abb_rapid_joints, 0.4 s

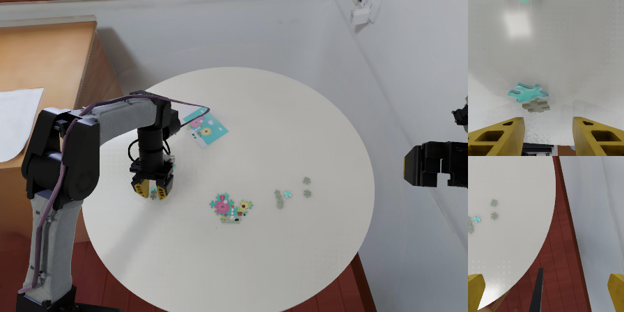R joints -13 76 98 -84 -5 -12, 269 -356 303, 47 -1 -88, 0 -100 1, 94. L joints -15 133 101 -87 7 -12, 307 206 22, -49 1 -87, -2 -100 0, 35. Camera -14 -44 704, 56 7 -82, 12 -99 0
T_ROB_R: MoveAbsJ [-12.7,76.2,97.5,-83.9,-5.4,-11.8], vmax, fine, tool0;
T_ROB_R: g_MoveTo 94.4;
T_ROB_L: MoveAbsJ [-15.0,132.7,100.9,-87.0,7.0,-12.2], vmax, fine, tool0;
T_ROB_L: g_MoveTo 34.8;

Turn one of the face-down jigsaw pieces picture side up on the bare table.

T_ROB_L: MoveAbsJ [-14.4,135.4,100.2,-87.2,6.9,-11.4], vmax, fine, tool0;
T_ROB_L: g_MoveTo 34.4;
